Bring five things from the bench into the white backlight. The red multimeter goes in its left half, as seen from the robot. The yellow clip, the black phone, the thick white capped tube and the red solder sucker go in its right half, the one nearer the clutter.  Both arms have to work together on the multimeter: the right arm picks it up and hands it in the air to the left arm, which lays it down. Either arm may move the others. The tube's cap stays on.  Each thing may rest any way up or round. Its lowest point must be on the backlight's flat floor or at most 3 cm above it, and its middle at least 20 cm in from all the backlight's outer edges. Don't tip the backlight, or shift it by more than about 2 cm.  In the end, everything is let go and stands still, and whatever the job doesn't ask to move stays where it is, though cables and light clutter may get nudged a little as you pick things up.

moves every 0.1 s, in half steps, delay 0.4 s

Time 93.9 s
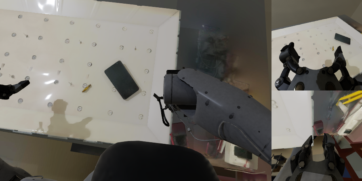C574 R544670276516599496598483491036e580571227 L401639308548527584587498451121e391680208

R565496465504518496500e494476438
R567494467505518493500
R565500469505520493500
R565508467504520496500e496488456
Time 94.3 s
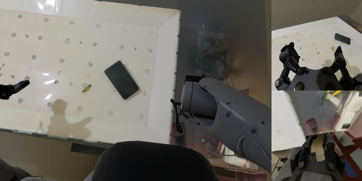C574 R557669270519598496596480479036e582567216 L401639308548527584587498451121e391680208

R561512468504520496500e482486460
R565520469503518494500
R561530470502514496500
R555534470502510498500e495496488
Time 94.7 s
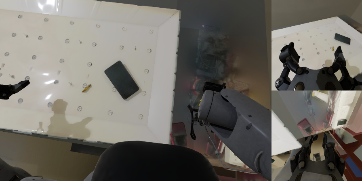C574 R569669263522598496591478466036e583564207 L401639308548527584587498451121e391680208

R550542473e488496499
R552548475
R546550475
R538556478
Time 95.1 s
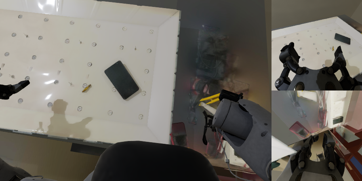C574 R581674258524597496587477457036e583564203 L401639308548527584587498451121e391680208

R534562480
R528560481
R517538486e511512527
R513532489
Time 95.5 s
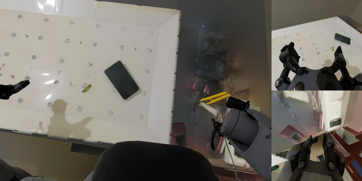C574 R591684254526597497586476456036e585565205 L401639308548527584587498451121e391680208

R515530492
R513530491
R511526493
R509522493
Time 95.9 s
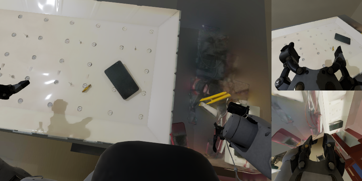C574 R595693252525597496586476456036e589568210 L401639308548527584587498451121e391680208

R508516495
R508512497
R508512497
R506512497
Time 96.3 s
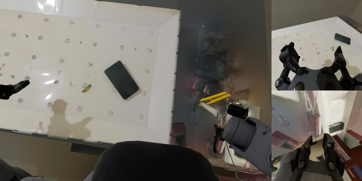C574 R597698251525597496586476456036e591570213 L401639308548527584587498451121e391680208

R506512497
R506510499
R504506500
hold
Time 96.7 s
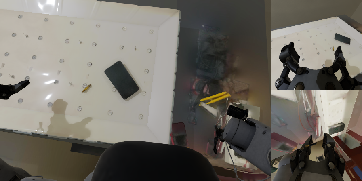C574 R598700250525597496586476456036e592571215 L401639308548527584587498451121e391680208

hold
hold
R508522497
R514544495
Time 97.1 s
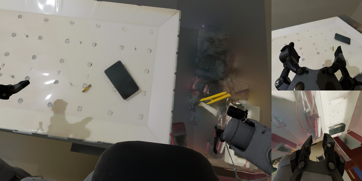C574 R599702250525597496586476456036e593572216 L401639308548527584587498451121e391680208

R513552489498502500500
R509546489
R507536491
R505528493
R506524495
